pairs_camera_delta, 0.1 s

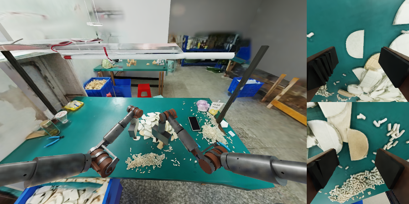R 57 319 776, 0 79 61, 77 39 -51, 57. L -149 273 837, 2 79 61, 8 -61 79, 63. Base. Camera 781, -1 -79 -61

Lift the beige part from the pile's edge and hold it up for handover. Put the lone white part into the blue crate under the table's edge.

R: position x=-4 y=+10 z=-1 rotation rx=-0.2 ry=-2.1 rz=-1.1 grip=-1 | L: position x=-1 y=+8 z=+2 grip=-1 | base forward=+0 left=+0 turn_left=+0.0
